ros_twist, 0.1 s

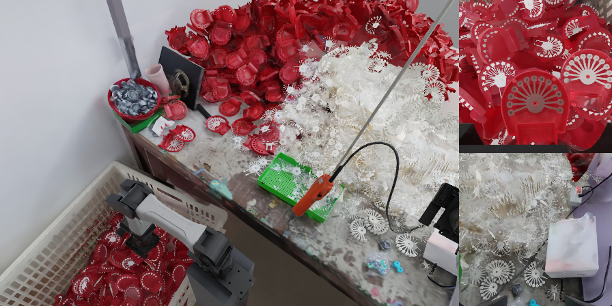R 340 -196 658, 72 2 -69, 3 -100 0, 74. L -45 558 60, -6 31 -95, 99 13 -2, 48. Camera -202 7 1302, 49 39 -78, 62 -78 0

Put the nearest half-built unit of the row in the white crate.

right_twist: {linear: {x: 0.000, y: 0.000, z: 0.000}, angular: {x: 0.00, y: 0.00, z: 0.00}}
right_gripper: {position: 0.074}
left_twist: {linear: {x: 0.002, y: 0.010, z: 0.000}, angular: {x: 0.00, y: 0.00, z: 0.00}}
left_gripper: {position: 0.061}
